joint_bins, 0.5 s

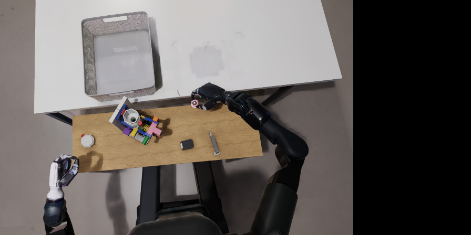R joints -51 -42 60 20 4 -6 17, 487 -141 36, -29 77 -56, 90 42 12, 25, tips -55 89 160, -59 135 172, -48 91 112, -66 101 104, -85 106 97. L joints 14 33 17 -17 -28 -9 -16, 321 307 184, 41 -91 7, 84 41 35, 0, tips -4 104 160, -6 136 166, 13 109 112, 26 107 111, 47 108 113. Camera 208 -24 1061, 22 -3 -97, -16 -99 -1

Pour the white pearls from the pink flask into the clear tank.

101 146 140 119 106 135 137 0 128 128 128 128 128 128 128 128 128 128 128 128 128 128 128 128 128 128 128 128 128 128 0 128 128 128 128 128 128 128 128 128 128 128 128 128 128 128
